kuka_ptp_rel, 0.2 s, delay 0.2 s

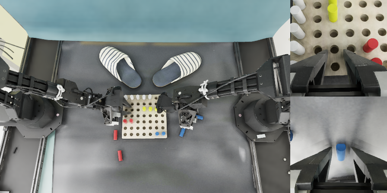R joints -4 18 26 5 74 7, 3 -198 17, -13 -47 -87, 97 -24 -1, 27. L joints 5 5 56 12 -17 -7, 21 88 29, 0 -71 -71, -100 0 0, 22. Camera -156 2 783, 30 2 -95, 2 -100 -1

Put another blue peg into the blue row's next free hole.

R: PTP_REL {A1 0.03, A2 -0.11, A3 -0.20, A4 -0.03, A5 0.28, A6 0.49}
R: GRIP(27.5)
L: PTP_REL {A1 0.08, A2 0.14, A3 0.00, A4 0.80, A5 -0.17, A6 -0.65}
L: GRIP(22.2)
